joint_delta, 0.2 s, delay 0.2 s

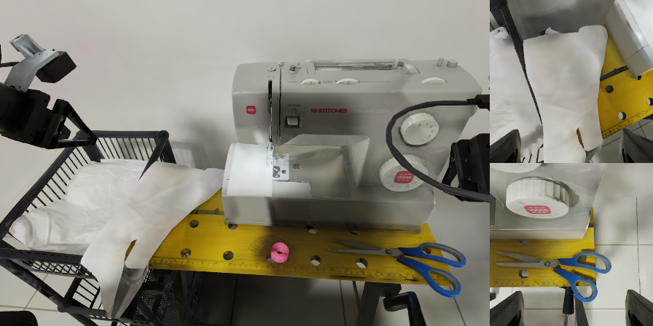R joints 17 55 60 -66 9 14, 222 -269 215, 52 0 -86, 2 -100 1, 69. L joints 13 68 71 -66 25 27, 274 300 244, 51 -33 -80, -39 -91 13, 68. Camera -63 -16 498, 74 11 -67, 10 -99 -6

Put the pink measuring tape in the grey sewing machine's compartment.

R658490411596597641487 L490491419595601577486
